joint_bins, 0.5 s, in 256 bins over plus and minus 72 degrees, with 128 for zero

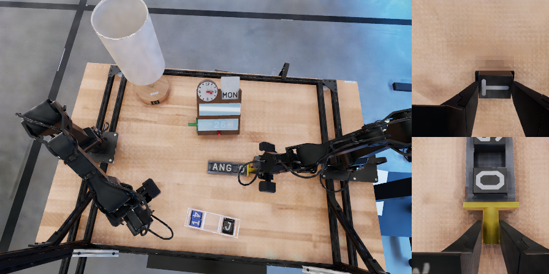R joints 11 91 30 1 6 10, -44 -146 16, 0 50 -86, 100 -1 0, 14. L joints -45 98 55 -46 0 2, -199 267 40, 0 1 -100, -67 74 1, 31. Camera -241 29 905, 34 2 -94, 7 -100 0

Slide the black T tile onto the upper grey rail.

128 128 128 128 128 128 0 143 138 141 125 128 125 0
